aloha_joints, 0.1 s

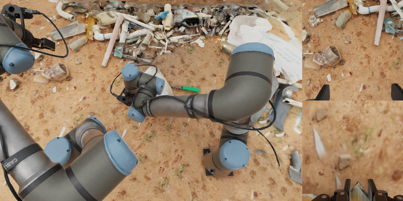R joints -21 -109 -111 -52 89 -79, 318 75 64, 0 0 -100, 53 85 0, 29. L joints -45 -53 -110 -84 72 41, 373 438 438, 50 2 -87, 0 -100 -3, 88. Camera -155 -4 989, 47 -1 -88, 1 -100 2
[-0.792, -0.920, -1.923, -1.472, 1.253, 0.723, 1.00, -0.367, -1.899, -1.935, -0.902, 1.550, -1.383, 0.33]

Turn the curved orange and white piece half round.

[-0.792, -0.920, -1.923, -1.472, 1.253, 0.723, 1.00, -0.308, -1.875, -1.973, -0.880, 1.544, -1.708, 0.00]
